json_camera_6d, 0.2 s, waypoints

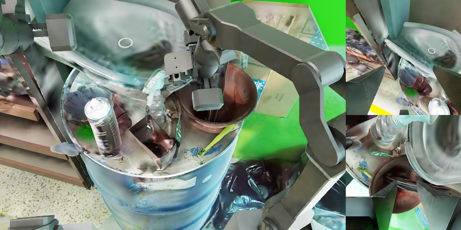R 60 -84 710, -8 26 96, -11 -96 25, 34. L -271 -155 574, -9 -26 96, 99 -8 8, 86. Camera 717, 2 -57 -82
{"right": {"position": [0.060, -0.084, 0.710], "rotation": [-0.990, 0.089, -0.110, -0.114, -0.963, 0.246], "gripper": 0.034}, "left": {"position": [-0.271, -0.155, 0.574], "rotation": [-0.056, -0.961, -0.269, 0.994, -0.079, 0.076], "gripper": 0.086}}

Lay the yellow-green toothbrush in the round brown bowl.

{"right": {"position": [0.063, -0.019, 0.698], "rotation": [-0.917, 0.390, -0.088, -0.399, -0.879, 0.260], "gripper": 0.030}, "left": {"position": [-0.271, -0.155, 0.574], "rotation": [-0.056, -0.961, -0.269, 0.994, -0.079, 0.076], "gripper": 0.086}}
